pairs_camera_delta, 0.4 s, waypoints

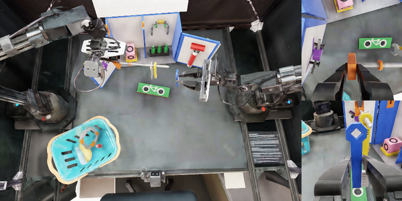R 109 -83 633, -97 -12 21, 17 -95 26, 15. L -133 -152 642, 17 28 94, 97 12 -21, 14. Camera 814, -1 -25 -97

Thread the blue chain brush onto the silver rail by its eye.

R: position x=-2 y=+0 z=+0 rotation rx=+0.3 ry=+0.0 rz=+0.1 grip=-15 | L: position x=+0 y=+0 z=+0 rotation rx=+0.2 ry=+0.3 rz=-0.7 grip=-14
